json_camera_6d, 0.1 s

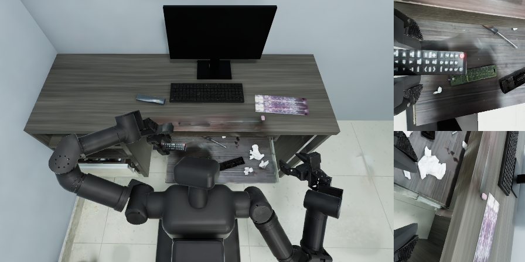R 459 127 1108, -27 -42 87, 94 -33 13, 82. L -150 87 1166, 41 47 78, -6 87 -49, 43. Camera 1159, 0 -48 -88
{"right": {"position": [0.459, 0.127, 1.108], "rotation": [-0.229, -0.849, -0.476, 0.936, -0.326, 0.132], "gripper": 0.082}, "left": {"position": [-0.150, 0.087, 1.166], "rotation": [0.911, -0.156, -0.382, -0.057, 0.870, -0.490], "gripper": 0.043}}

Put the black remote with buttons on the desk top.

{"right": {"position": [0.459, 0.127, 1.108], "rotation": [-0.229, -0.849, -0.476, 0.936, -0.326, 0.132], "gripper": 0.082}, "left": {"position": [-0.148, 0.029, 1.140], "rotation": [0.911, -0.150, -0.385, -0.054, 0.880, -0.471], "gripper": 0.028}}
